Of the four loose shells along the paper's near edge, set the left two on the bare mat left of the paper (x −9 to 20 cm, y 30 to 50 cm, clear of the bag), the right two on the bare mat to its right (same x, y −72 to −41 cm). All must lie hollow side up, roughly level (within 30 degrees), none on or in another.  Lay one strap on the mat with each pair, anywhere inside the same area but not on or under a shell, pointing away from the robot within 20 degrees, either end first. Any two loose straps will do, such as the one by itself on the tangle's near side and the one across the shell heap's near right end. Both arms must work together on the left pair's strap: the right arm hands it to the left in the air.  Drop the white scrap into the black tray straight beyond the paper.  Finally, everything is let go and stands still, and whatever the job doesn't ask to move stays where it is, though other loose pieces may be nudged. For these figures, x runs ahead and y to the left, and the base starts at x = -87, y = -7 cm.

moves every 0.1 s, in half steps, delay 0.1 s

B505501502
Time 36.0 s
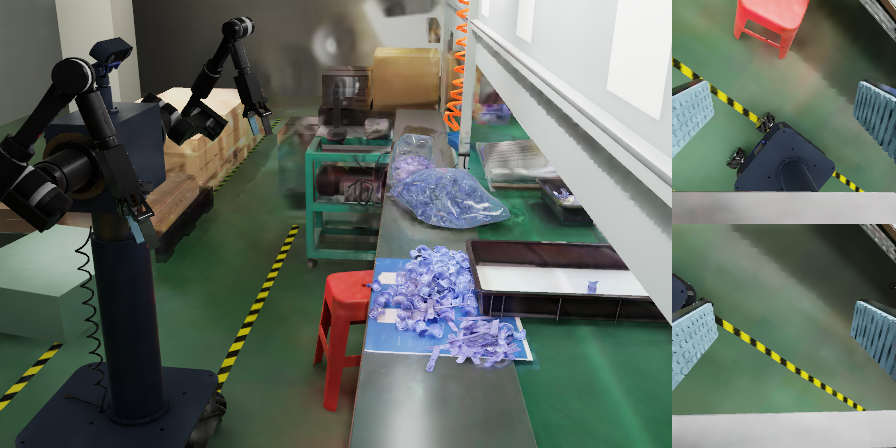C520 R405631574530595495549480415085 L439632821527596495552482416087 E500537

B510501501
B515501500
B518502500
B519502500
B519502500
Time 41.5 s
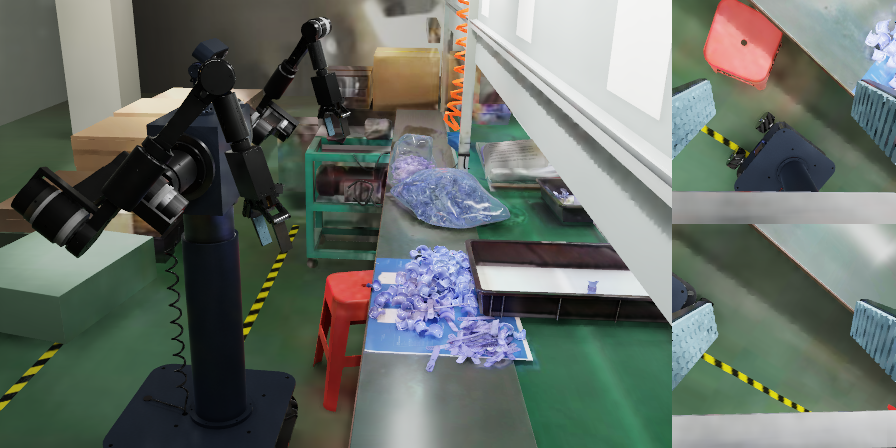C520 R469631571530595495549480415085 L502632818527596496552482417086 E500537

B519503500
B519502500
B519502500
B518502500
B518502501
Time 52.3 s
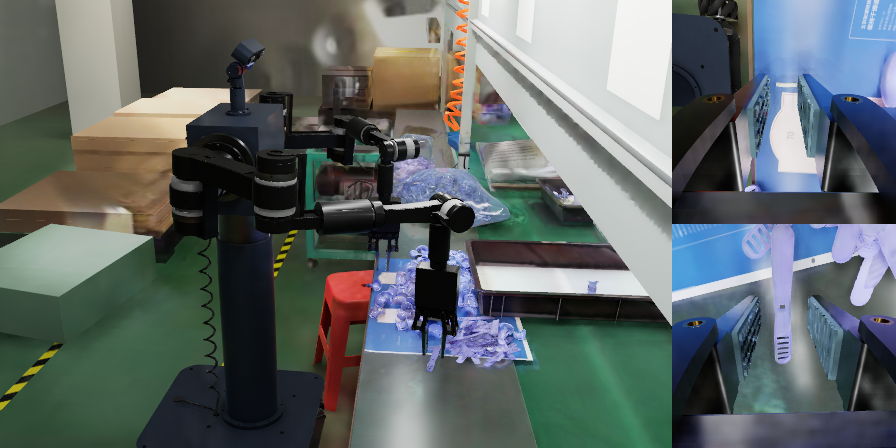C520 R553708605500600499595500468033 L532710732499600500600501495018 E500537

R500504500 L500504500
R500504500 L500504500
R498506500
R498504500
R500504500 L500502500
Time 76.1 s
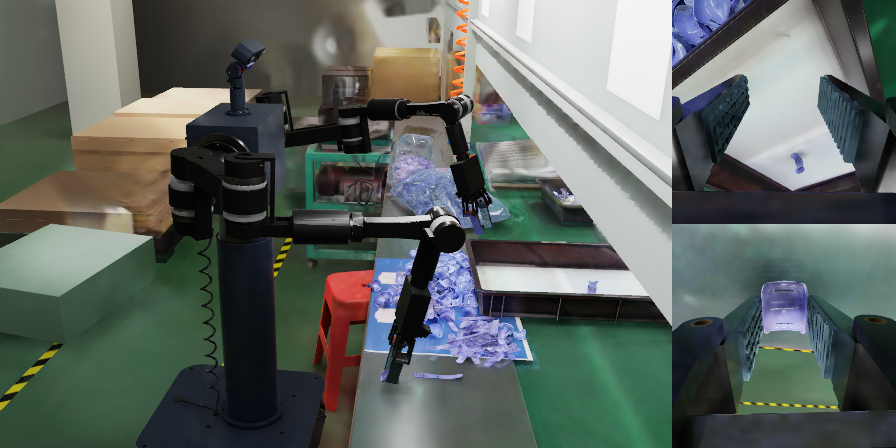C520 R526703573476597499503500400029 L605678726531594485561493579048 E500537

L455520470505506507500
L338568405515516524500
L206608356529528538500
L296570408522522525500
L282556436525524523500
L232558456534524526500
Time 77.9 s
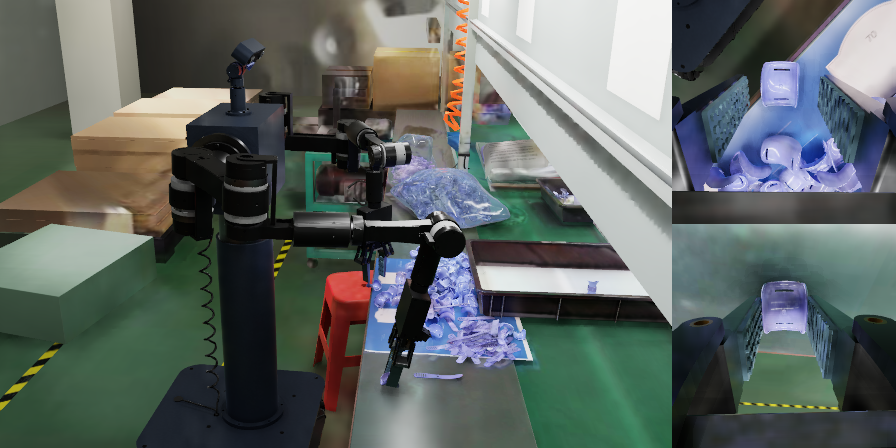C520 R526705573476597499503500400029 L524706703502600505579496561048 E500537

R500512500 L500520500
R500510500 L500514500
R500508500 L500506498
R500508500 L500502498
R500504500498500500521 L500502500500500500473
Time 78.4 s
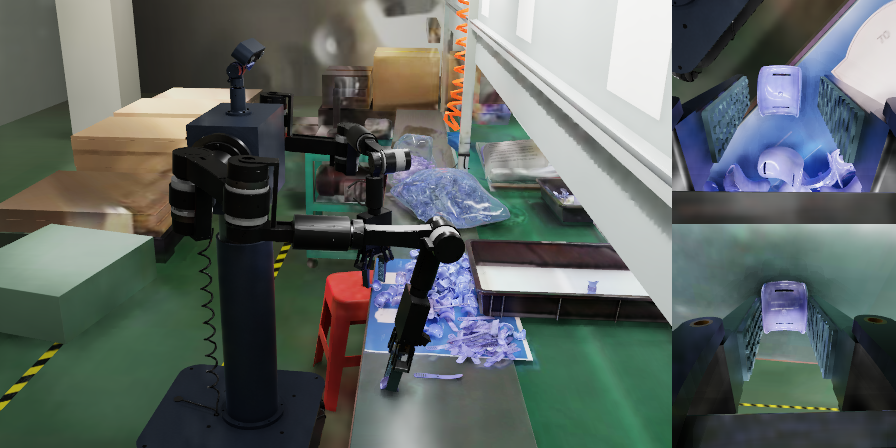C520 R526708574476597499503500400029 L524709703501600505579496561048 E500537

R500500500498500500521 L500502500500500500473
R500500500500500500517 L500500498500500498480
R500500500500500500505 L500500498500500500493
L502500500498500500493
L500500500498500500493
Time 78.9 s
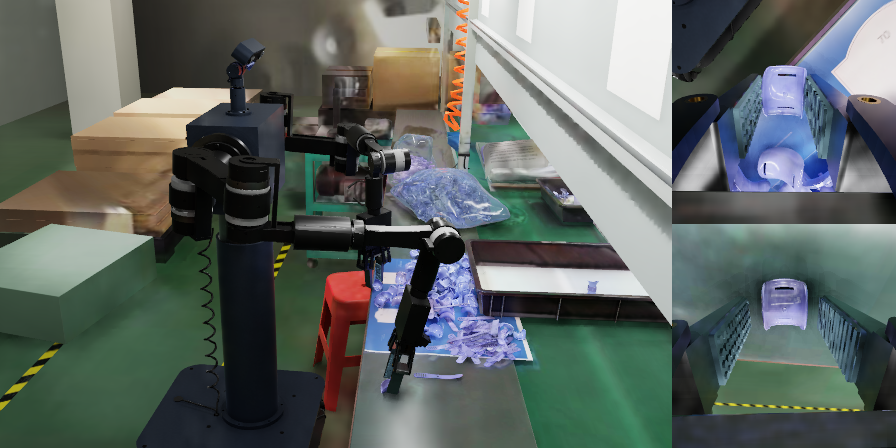C520 R526708573476597499504499400047 L524710703502600504579496561028 E500537

hold
R502496500 L500490500
R502490500 L500478500
R502486500 L502474500
R502486500 L500474500
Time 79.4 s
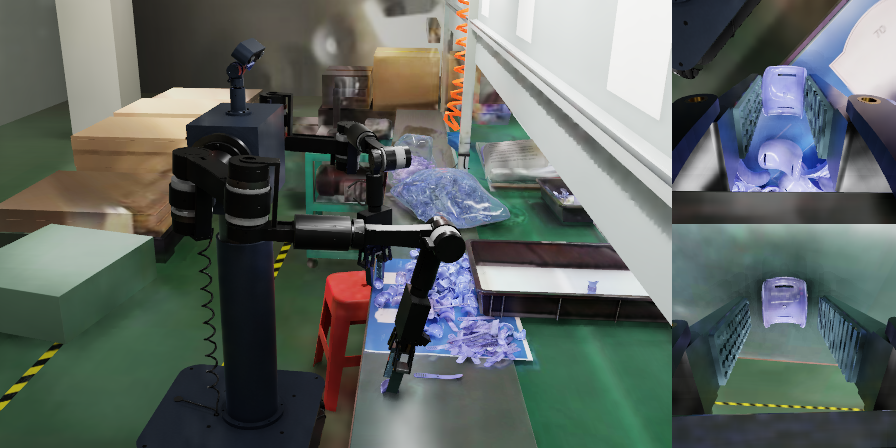C520 R526708573476597498504499400047 L525707703502600503579496561028 E500537

R502492502 L500484500
R502492502 L500484502
R502490500 L498478502
R500488500 L500474500
R500486502 L500474500
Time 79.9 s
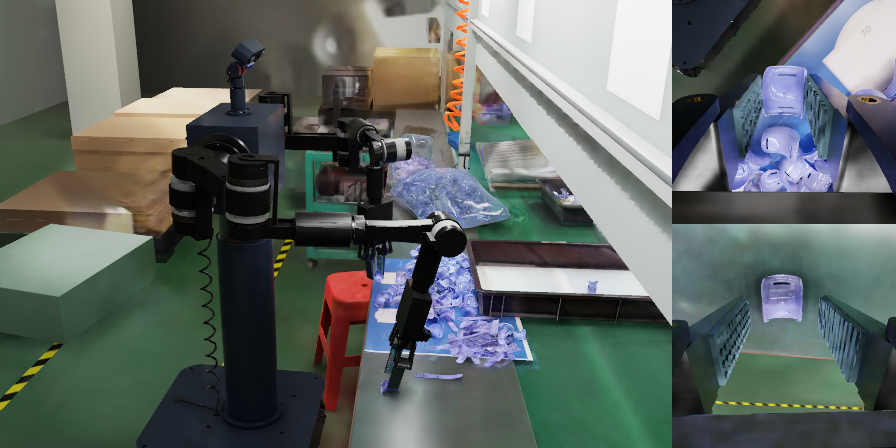C520 R526705573476597498503499400047 L525702702502600503579496561028 E500537

R500490502502498500471 L500480502
R500494502502496498471 L500488502
R500496502502496498480 L500490500
R500496500 L500492500
R500496500502498500506 L500492502
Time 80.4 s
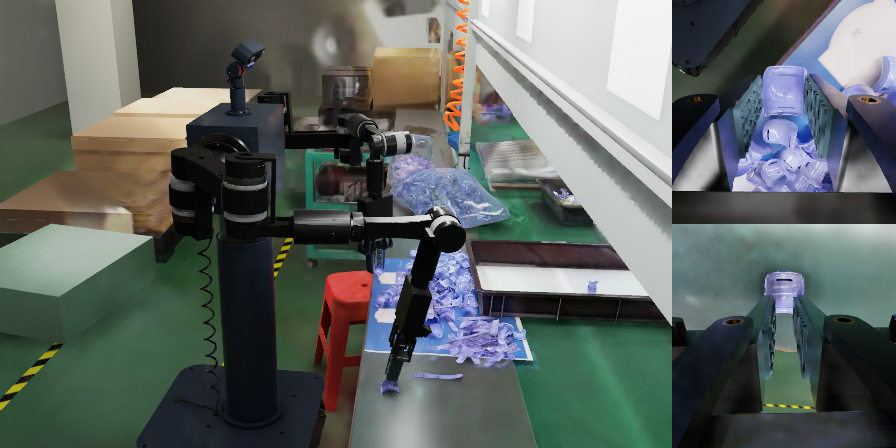C520 R526703573477597499505500400014 L525698702502600503579496561028 E500537

R500496502 L500492502
L500494500
R500498500 L498496500
R500498500502498498500 L498496502
R500496502 L500494502
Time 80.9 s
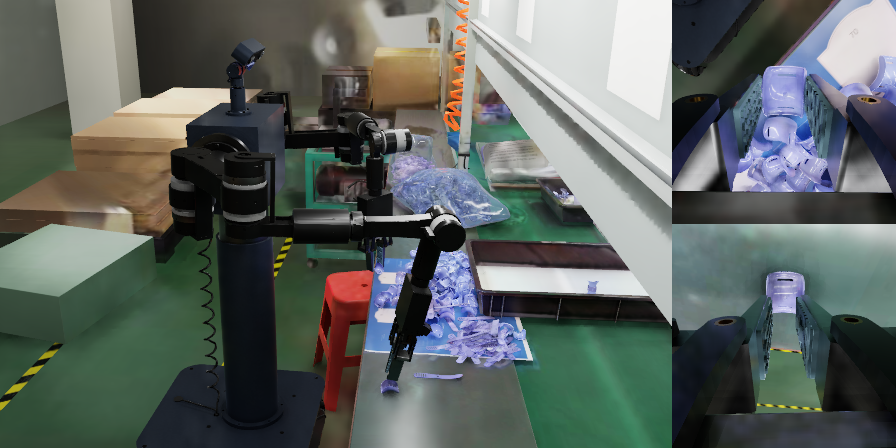C520 R526702574477597500507501400016 L525696702502600503579496561028 E500537

L500494500
R500498502500498500500 L500494500
R500498502502496500500 L500496502
L500496502
R500498500 L498494500
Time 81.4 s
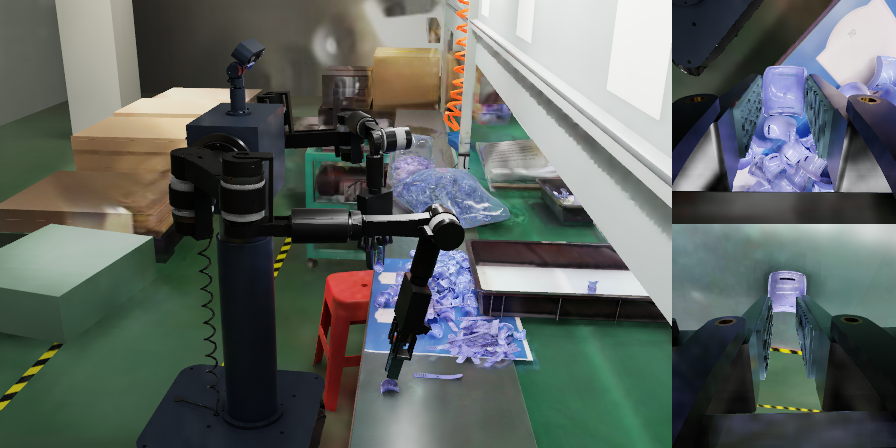C520 R526702574478597500508502400016 L525695702502600503579496561028 E500537

R500496502500498498500 L498494500
R500496502 L500494502
R500498500502498500500 L500496502
hold
hold
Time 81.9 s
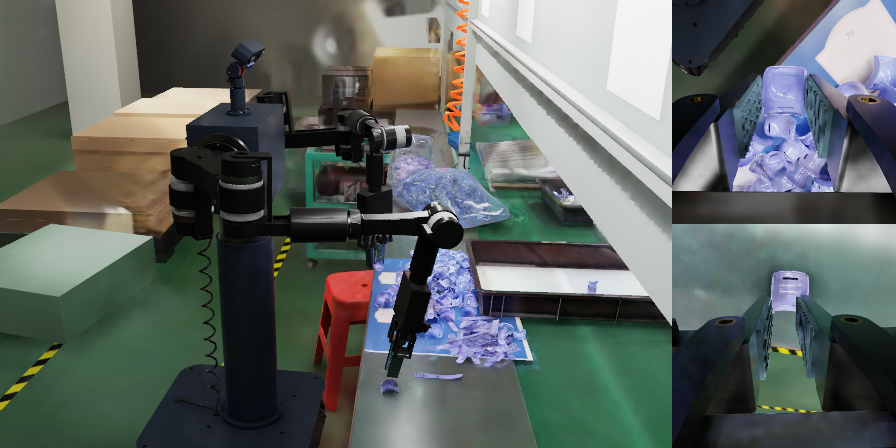C520 R526701575478598500510502400016 L525694702502600503579496561028 E500537

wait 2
L507500507500498500490
L526500529500490502490
L553500559503480504490
L575502593503472504490
L587504621501466506504
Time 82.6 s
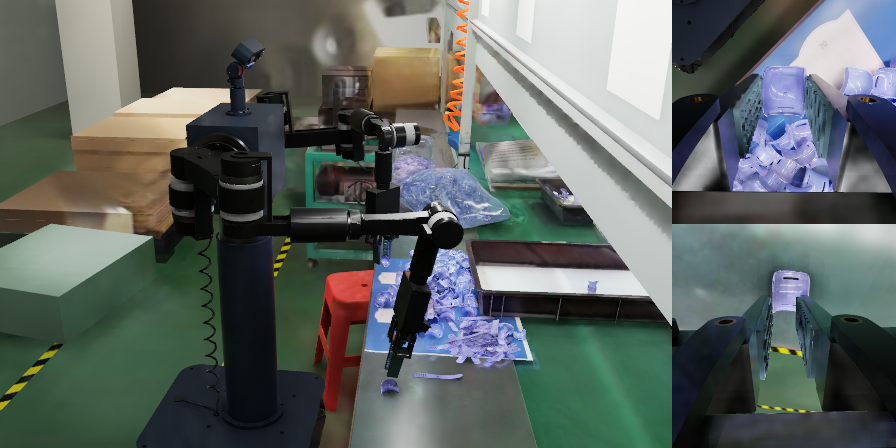C520 R526701575478598500510503401016 L532694711500600504574497568028 E500537

L589508647501460508500
L582512670501454510490
L570514686501452510490
L555514696501452510490
L533516697501452510504
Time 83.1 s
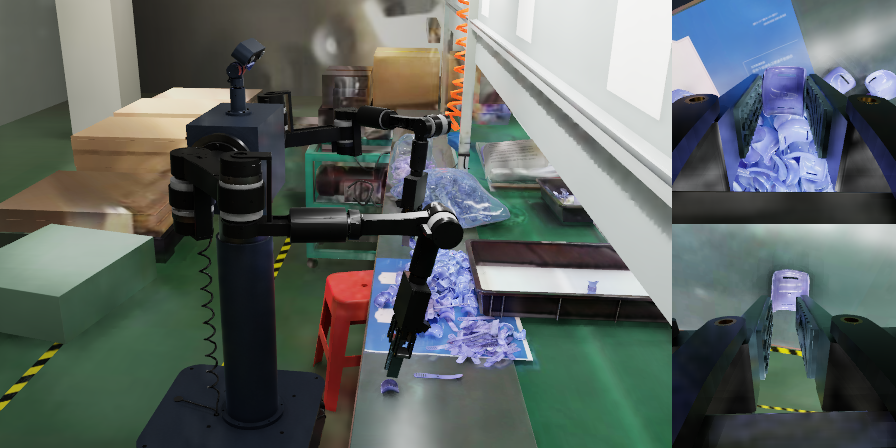C520 R526701575478598500510503401016 L553696753491600504542500591028 E500537

L514516692503454510490
L498516678503458510493
L487514655501462510493
L479512628501468508493
L481508595501476506490
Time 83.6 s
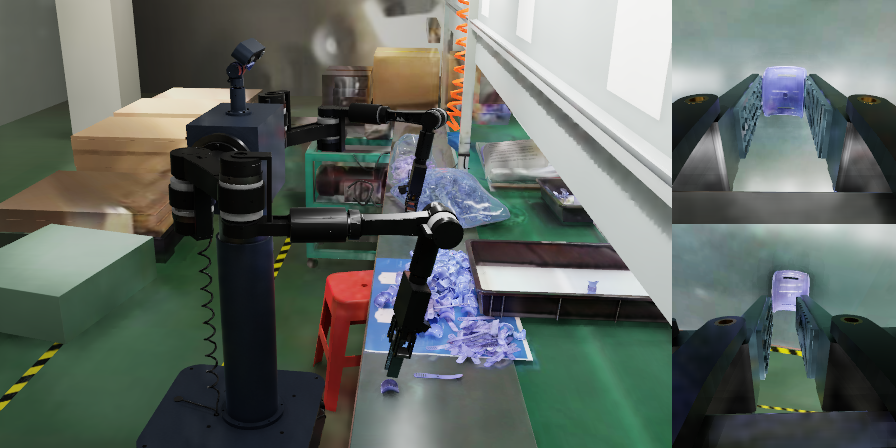C520 R526701575478598500510503401016 L555700798482598500505501600028 E500537

L487504556501486504490
L495502521
L498500502500500500504
hold
L500500500500500500490
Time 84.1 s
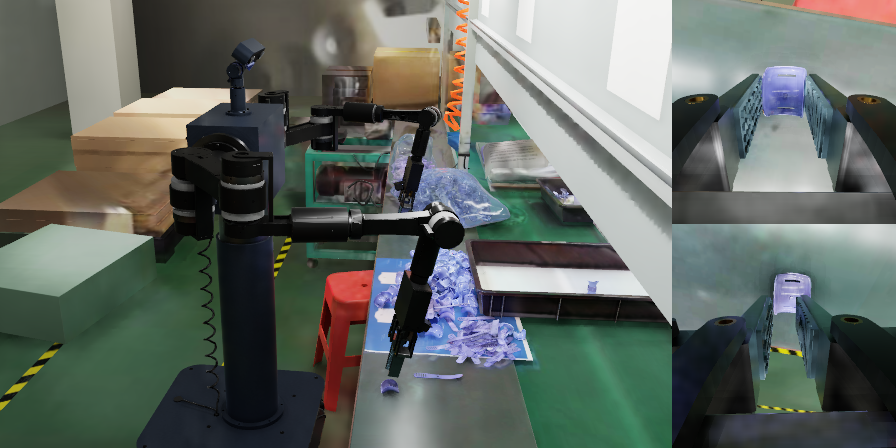C520 R527701575478598500510503401016 L552701809479598499496500600028 E500537

hold
hold
R515502540503490496500 L500500500500500500504
R547508645514464484500
R563510774529436474500 L500500500500500500490
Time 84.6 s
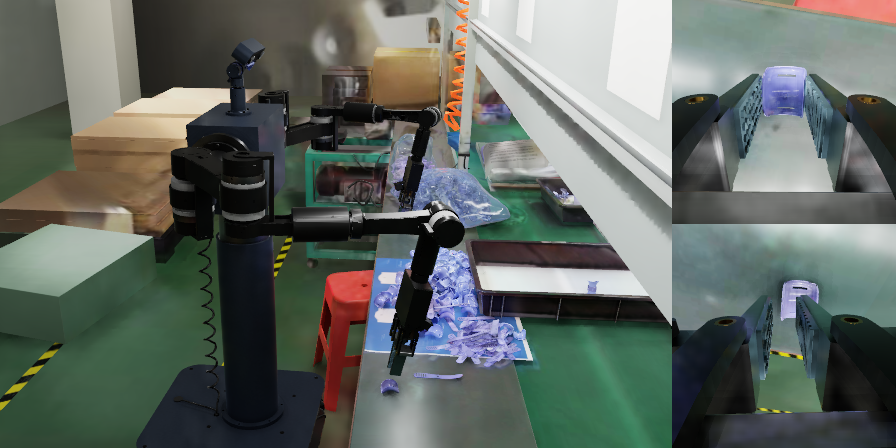C520 R530701582482598502516505401016 L552701808479598499496500600028 E500537

R536500866540420470500
R504496734526450482500
R467486727526454486500 L500500500500500500504
R438476766532446486500
R429476721527456490500 L500500500500500500490
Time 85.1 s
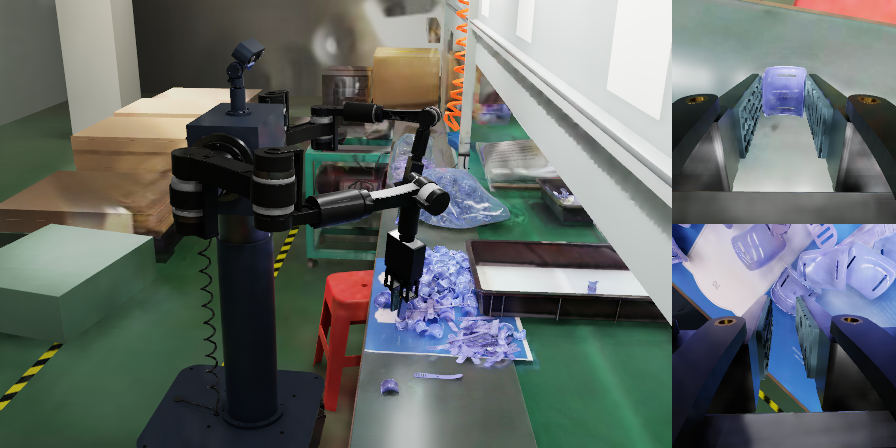C520 R533700653495597524567521429016 L552701809479598499496500600028 E500537

R465490587512482496500
R492500515
L500500500500500500504
hold
L500500500500500500490
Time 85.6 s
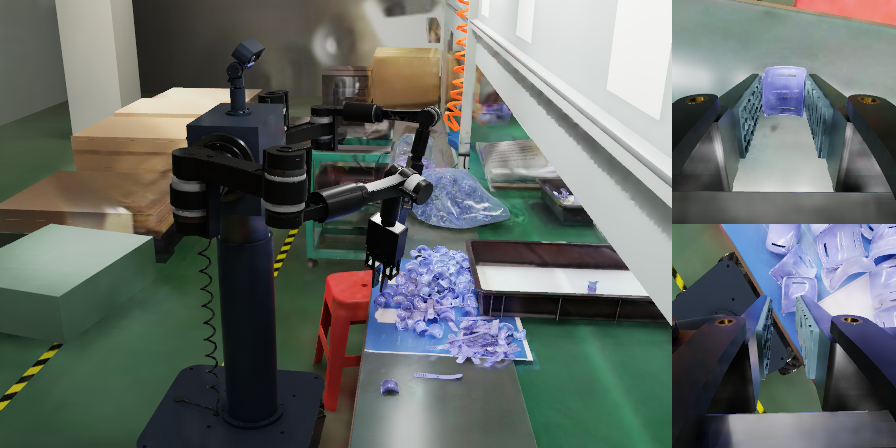C520 R526698673493595531577525441016 L552701809479598499496500600028 E500537

R498510502504504497500 L500508500
R495518507509506495500 L498516500
R495524507507504495500 L500518500500500500504
R497526506 L500518500
R497524508 L500518500500500500490
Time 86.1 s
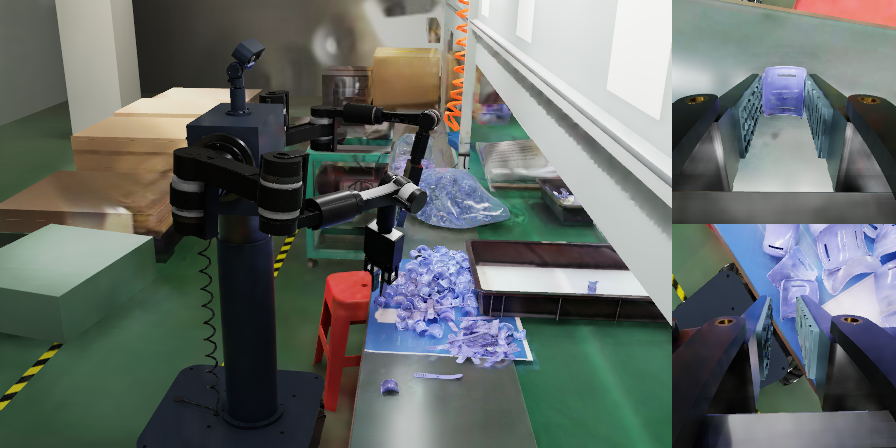C520 R526702674497593536576525440016 L551703809478598499496500600028 E500537

R497522508 L500518500
R499518506 L502516500
R499512506 L502514500500500498504
R501506504 L500512500
L500510500500500500490
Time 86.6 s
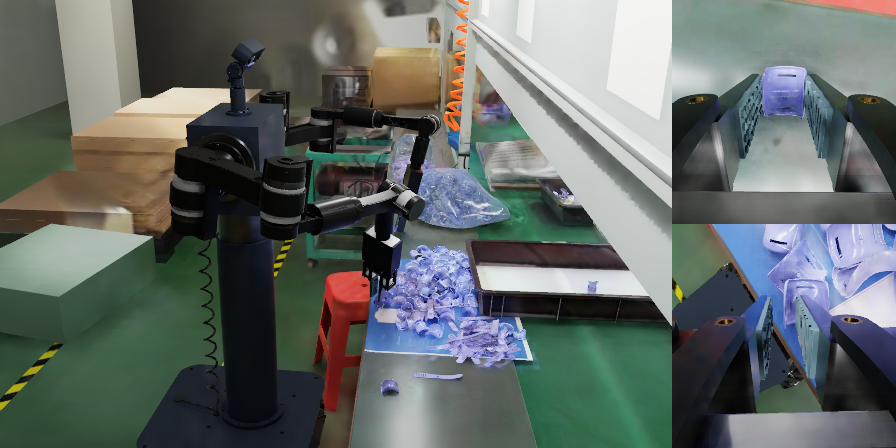C520 R525706676497593536576525440016 L551707808479598499496501600028 E500537

R500502500500500500484 L500506500500500500526
R500502500500500500484 L500502500500500500526
R500500500500500500491 L502500500500500500522
L502500500500500500505
hold
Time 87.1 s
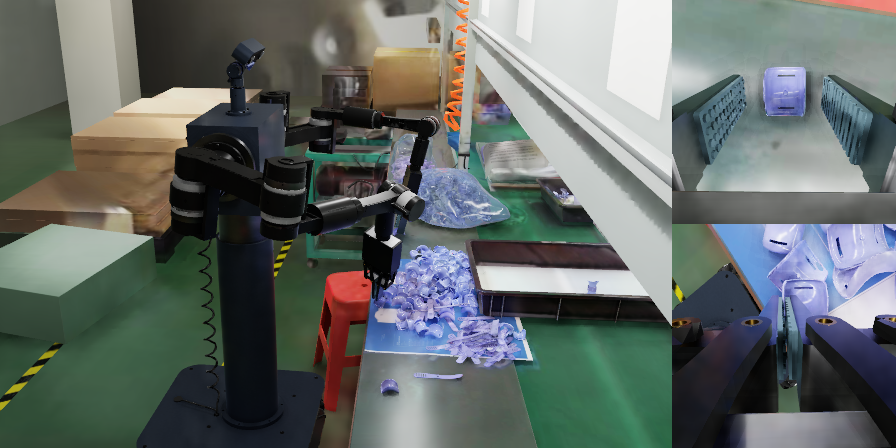C520 R525706676497593536576525440001 L551708808479598499497501600052 E500537

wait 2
R500490500 L502490502
R500480500 L504482501
R500474500 L504480499
R500474500500502502499 L502478500
R500474500492508503499 L500478500
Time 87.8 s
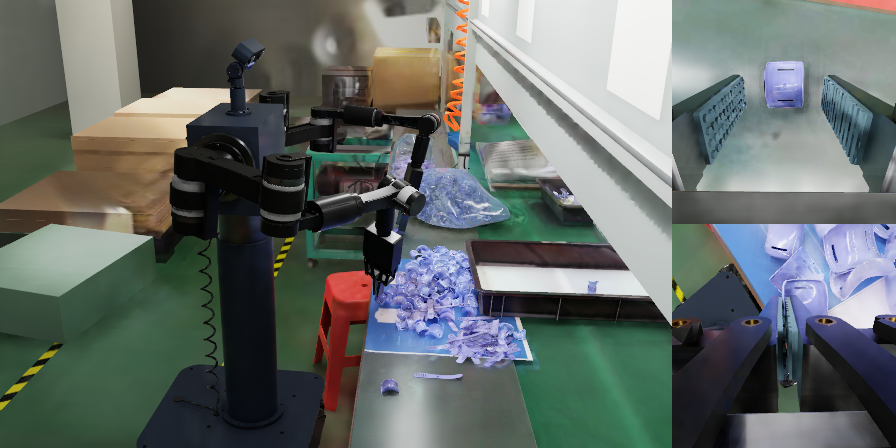C520 R525703676497593536576525440001 L552706808480598499497500600052 E500537

R500474498487514506499 L500478500
R500474500485514506499 L500478500
R502474500486514504499 L500478500
R500484502492508501499 L500488500
R500496502
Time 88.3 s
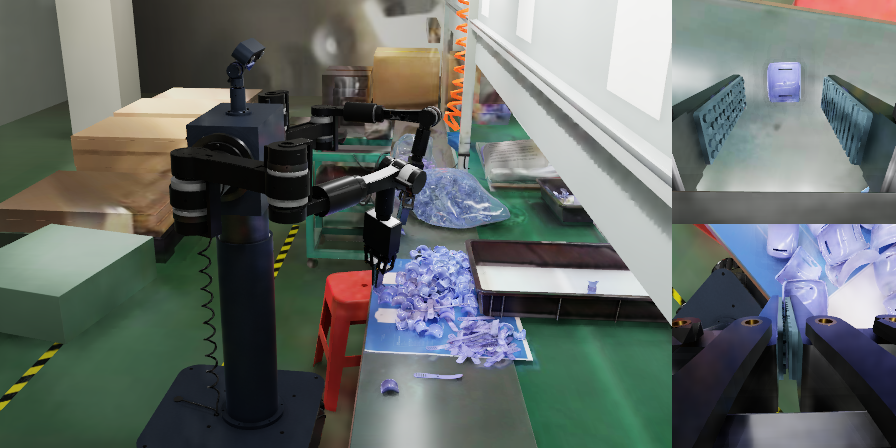C520 R525696676497596526567522429001 L552700808480598499497500600052 E500537

hold
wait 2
R513504464496506503499
R541516371487522508499
R559528262476542515499
R540532190471556524499
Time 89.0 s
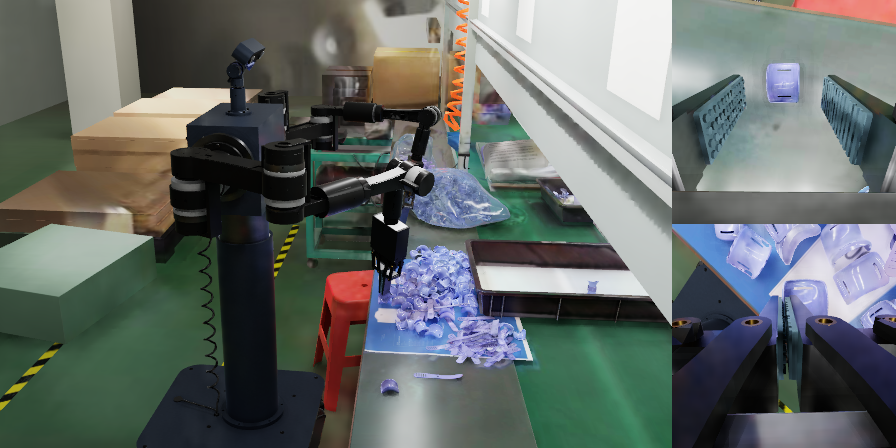C520 R530698658495598519557518420001 L552700809480598499497500600052 E500537

R498524179473558528499
R464516226479552525499
R461506328486534518499
R479502432495514509499
R496500488
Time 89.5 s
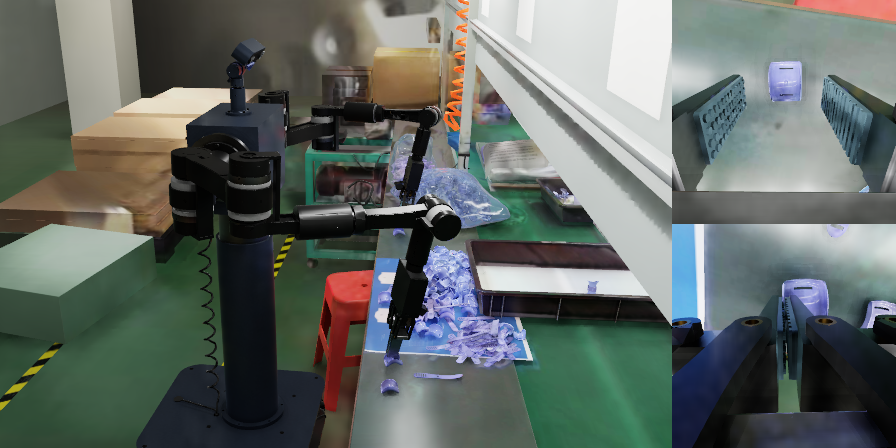C520 R528702594481598505517508402001 L553700808480598499497500600052 E500537

hold
hold
hold
hold
R500510500
R500520500
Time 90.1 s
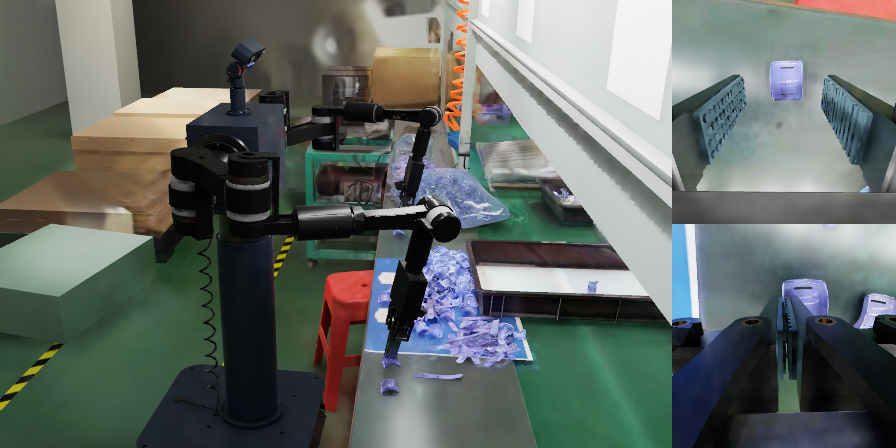C520 R527703594480598505517509402001 L553700808480598499497500600052 E500537

R500522500
R500522500
R500518500
R500514498
R500508500500498500516
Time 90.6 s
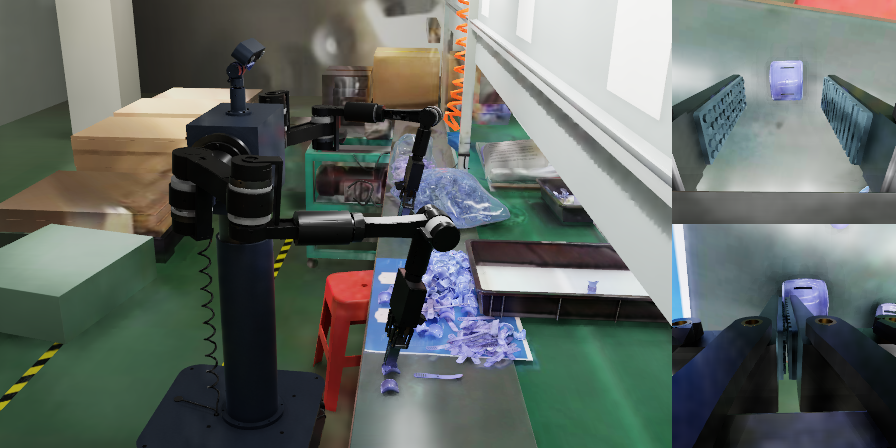C520 R527708594480598506517509402001 L553700808480598499497500600052 E500537

R500502500500498500516
R500502500500500500515
R500500500500500500505
hold
hold
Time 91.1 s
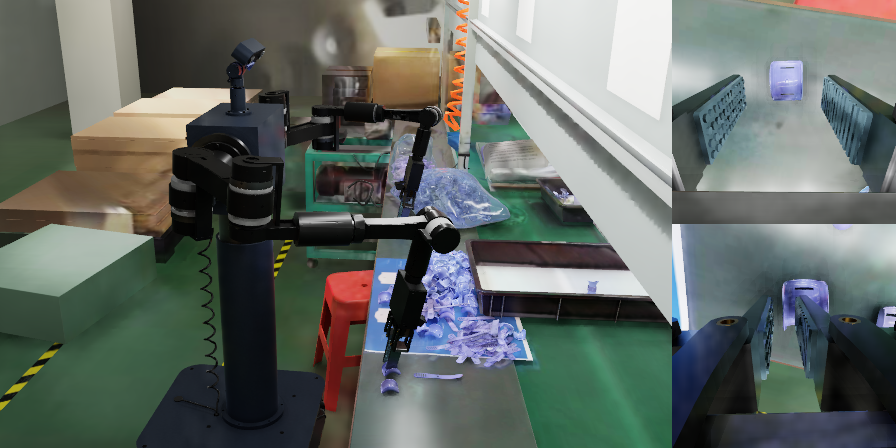C520 R527708594480598506518509402015 L553700808480598499497500600052 E500537

hold
R502490500
R504478497
R502474500
R502474500
R502474500
R500474500
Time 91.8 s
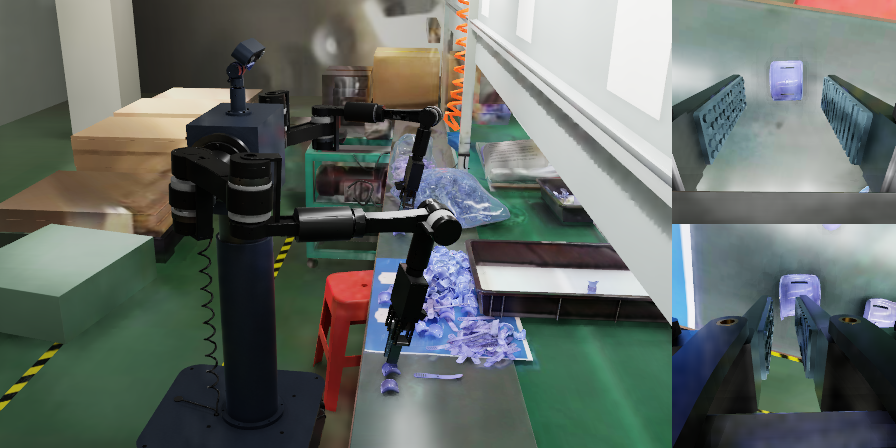C520 R527703593480598505518509402015 L553700808480598499497500600052 E500537

R500474500
R500474500
R500474500
R500474500
R500474500
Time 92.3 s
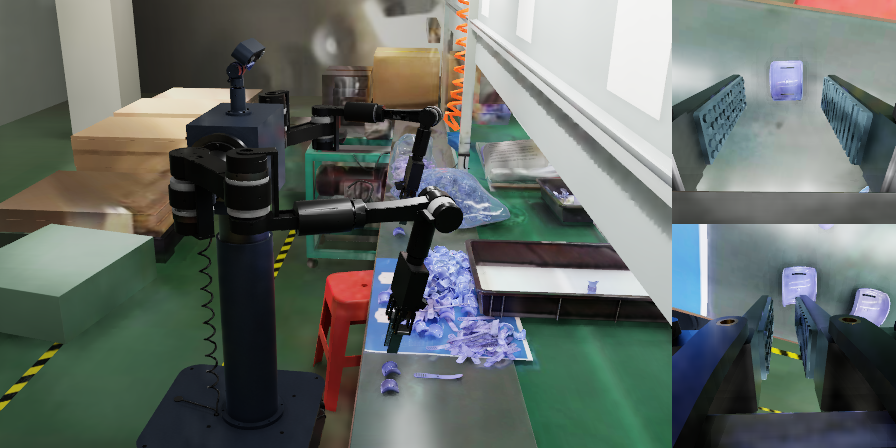C520 R528697593480598505518509402015 L553700808480598499497500600052 E500537

R502474500
R502474500
R500474500
R500474502
R500474502
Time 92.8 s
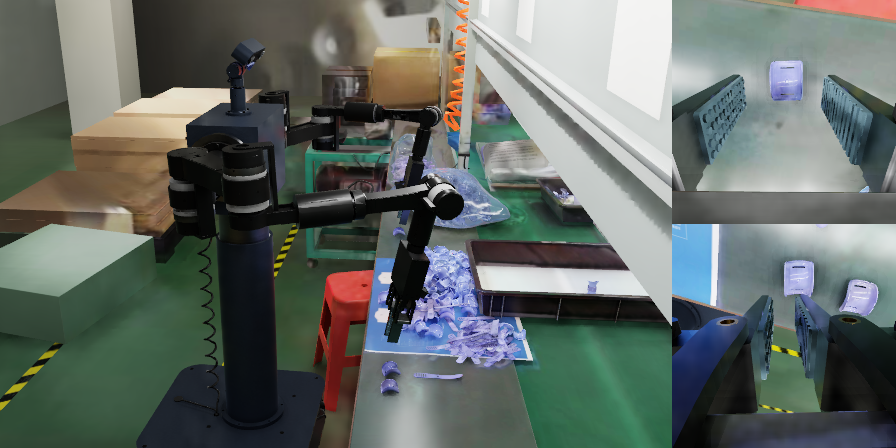C520 R527690593480598505518509402015 L553700808480598499497500600052 E500537

R500474500
R500474500
R500472500500500498527
R500474500500500498527
R502474500500502500520
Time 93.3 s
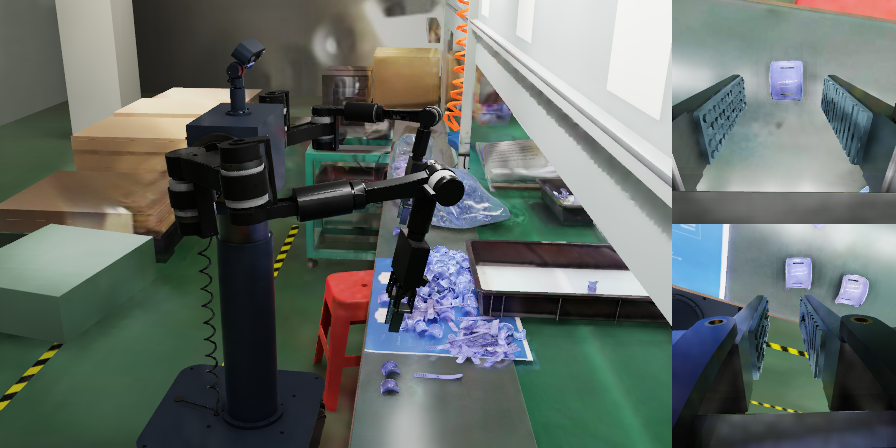C520 R528683593481598505518509402030 L553700808480598499497500600052 E500537

R500474500
R500474500
R500474500
R500474500
R500474500
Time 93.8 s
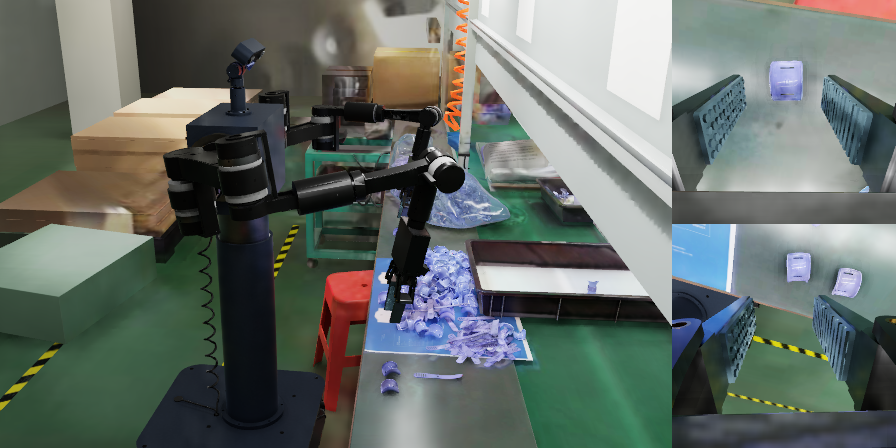C520 R527677593480598505517509402040 L553700808480598499497500600052 E500537

R502474502
R502474502
R500474500
R500474500
R500484500
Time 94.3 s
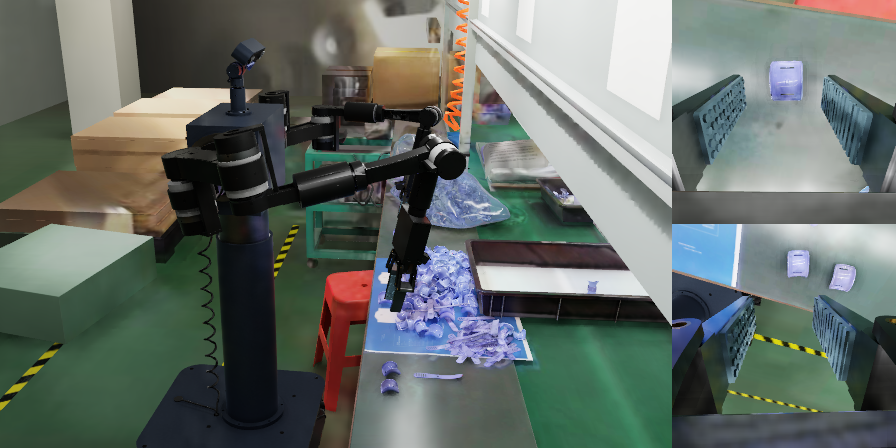C520 R528670593480598505517509402040 L553700808480598499497500600052 E500537

R500494500
hold
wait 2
R505510509494498499500
R523538535481494491500
R544568571467488480500
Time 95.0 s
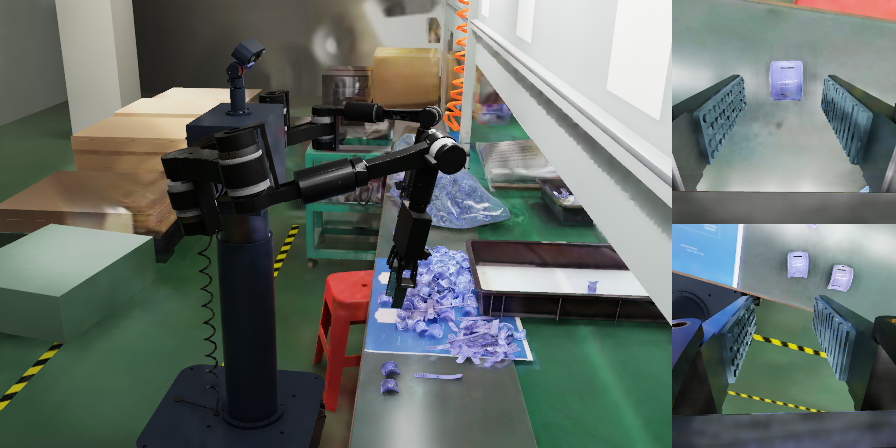C520 R529670595482598502517505402040 L553700808480598499497500600052 E500537

R558582613461480469500
R562582657466472458500
R551570691479466450500
R528552706493464452500
R507532685503468461500
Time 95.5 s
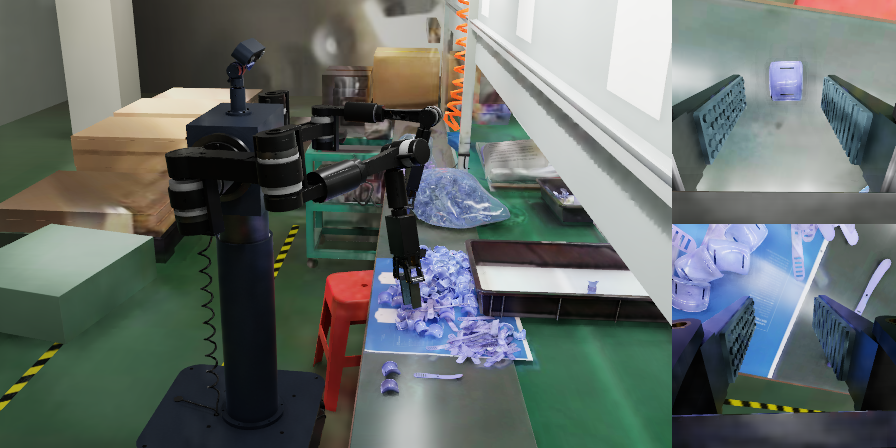C520 R543689632520595476531471410040 L552700808480598499497500600052 E500537

R495516624505478477500
R495506549503490492500
R499500508
hold
hold
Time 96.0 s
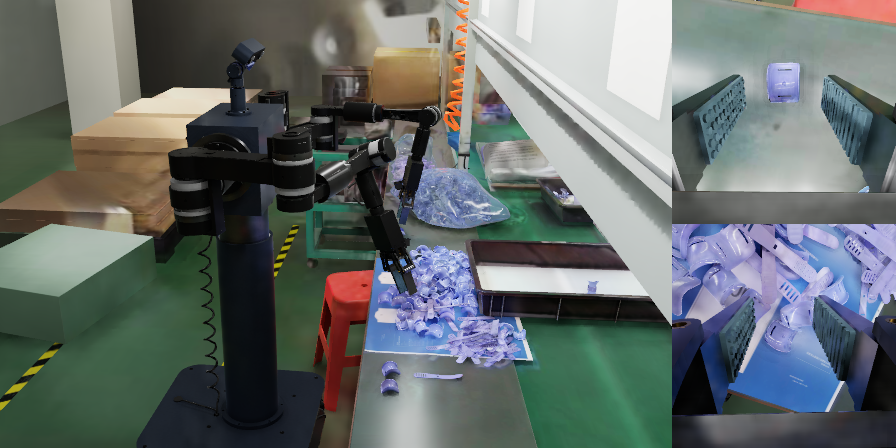C520 R543692654536591482539468414040 L552700809480598499497500600052 E500537

hold
R498508518501498496500
R493526568507490489500
R476540626514480482500
R459540661519476479500
R449526662524476483500
R457512615519482489500
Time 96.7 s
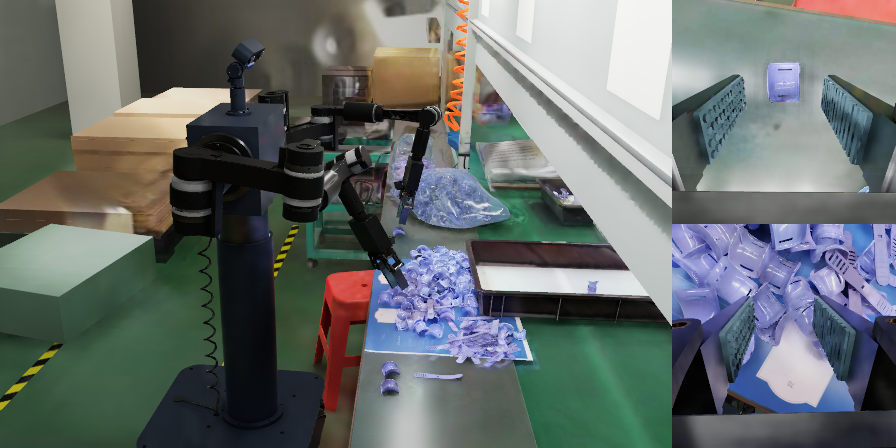C520 R538699680550587498545472415040 L552700809480598499497500600052 E500537

R480504547507492495500
R495502509
hold
hold
hold
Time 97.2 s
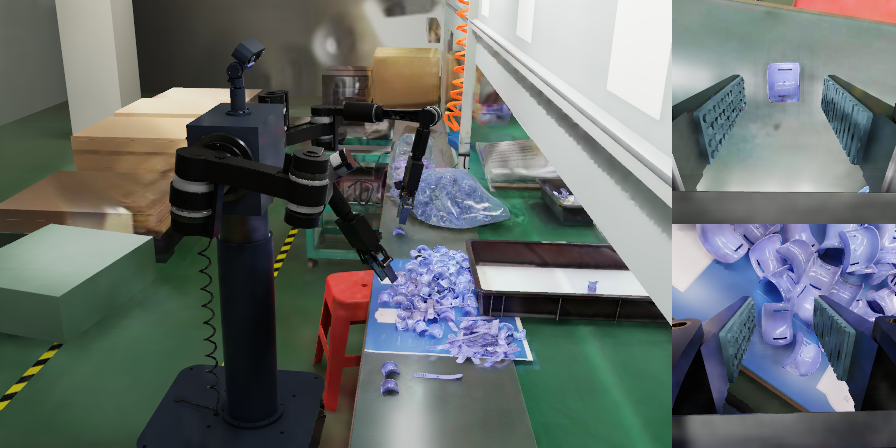C520 R534700690553585506549475417040 L552700809480598499497500600052 E500537

R503510504500510500500
R505520507500520500500
R505524509500514500500
R509522507
R510522503
R512522500
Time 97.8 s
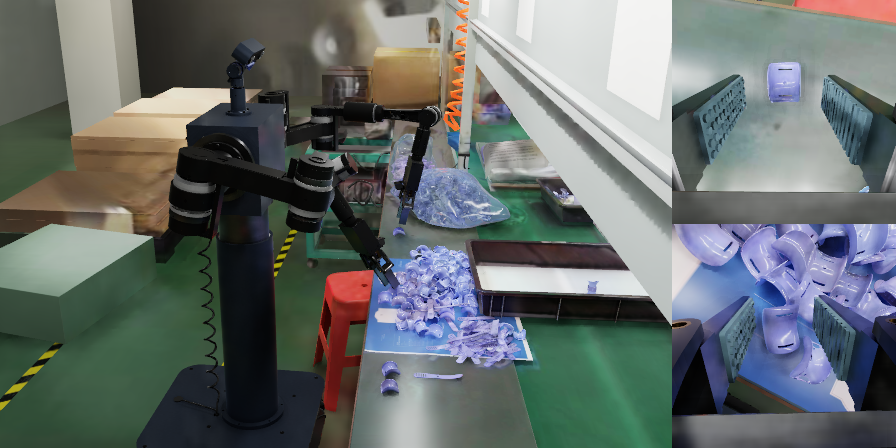C520 R536705691553585501540475412041 L552700808480598499497500600052 E500537

R508518501
R504512501
R502506502
hold
R500500500500500500481
